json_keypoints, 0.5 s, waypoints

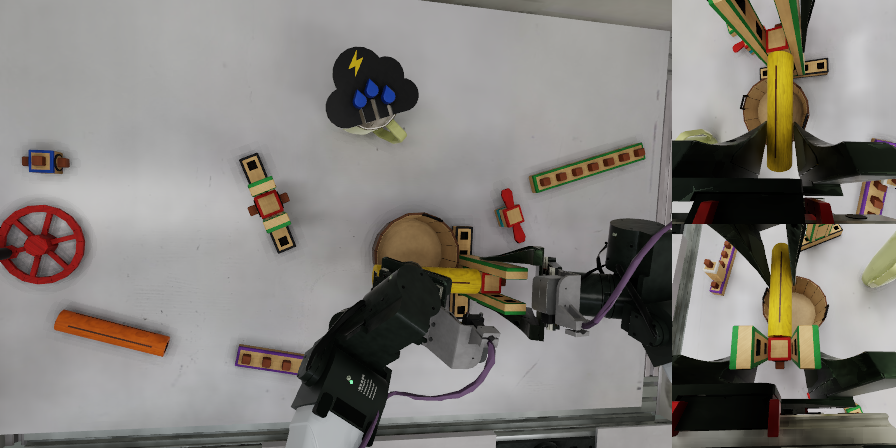R 338 -128 104, -2 87 -50, 100 1 -1, 63. L 338 -13 102, 14 -77 -62, -97 2 -25, 38. Camera 449 208 702, -5 -17 -98, 4 -99 16
{"right": {"points": [340.1, -231.8, 164.5, 296.6, -128.4, 104.9, 379.8, -127.5, 103.8]}, "left": {"points": [321.1, 80.1, 176.6, 310.5, -11.9, 95.0, 366.3, -13.2, 109.5]}}

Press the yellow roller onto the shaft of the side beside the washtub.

{"right": {"points": [338.2, -232.8, 159.4, 300.1, -130.3, 98.3, 371.5, -129.6, 96.8]}, "left": {"points": [322.2, 80.7, 175.6, 301.6, -11.8, 92.8, 374.9, -13.2, 110.6]}}
